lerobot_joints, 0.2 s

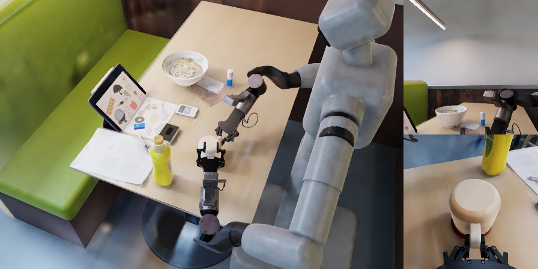R joints 8 28 -38 -108 9 32 36, 355 46 50, 28 79 -54, 94 -33 0, 15. L joints -1 67 42 -88 -82 -44 -66, 339 197 188, 32 -90 28, -94 -33 2, 34. Camera 90 895 1090, 25 -61 -75, -93 -37 0
{"right_j1.pos": 7.6, "right_j2.pos": 28.4, "right_j3.pos": -37.6, "right_j4.pos": -107.8, "right_j5.pos": 8.5, "right_j6.pos": 32.2, "right_j7.pos": 35.7, "right_grip.pos": 22, "left_j1.pos": -1.1, "left_j2.pos": 67.2, "left_j3.pos": 41.7, "left_j4.pos": -88.2, "left_j5.pos": -82.1, "left_j6.pos": -44.3, "left_j7.pos": -65.8, "left_grip.pos": 48}

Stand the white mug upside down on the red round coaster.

{"right_j1.pos": 7.2, "right_j2.pos": 28.4, "right_j3.pos": -37.6, "right_j4.pos": -107.7, "right_j5.pos": 8.5, "right_j6.pos": 31.8, "right_j7.pos": 35.7, "right_grip.pos": 0, "left_j1.pos": -1.1, "left_j2.pos": 67.2, "left_j3.pos": 41.7, "left_j4.pos": -88.2, "left_j5.pos": -82.1, "left_j6.pos": -44.3, "left_j7.pos": -65.8, "left_grip.pos": 49}
